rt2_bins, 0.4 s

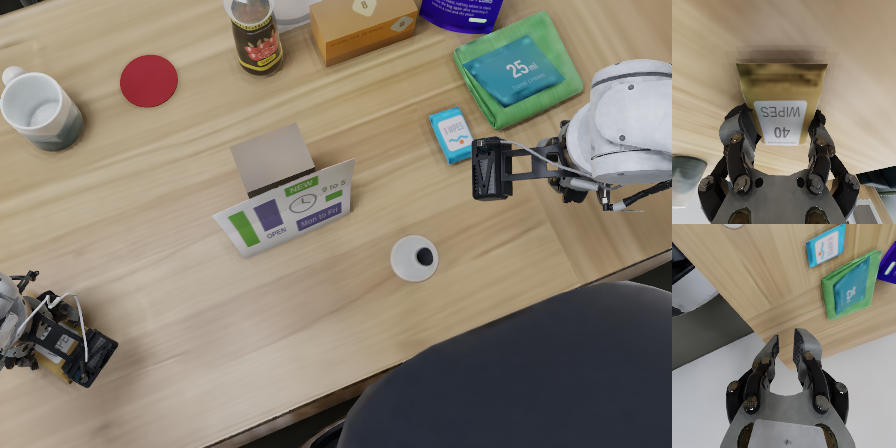R 351 -320 205, 16 -7 -98, 91 -37 17, 20. L 448 378 18, 0 0 -100, -60 80 0, 70. Camera 180 49 1039, 25 -10 -96, -39 -92 0

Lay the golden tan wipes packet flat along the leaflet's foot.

0 128 128 128 128 128 128 212 118 102 145 127 128 146 131
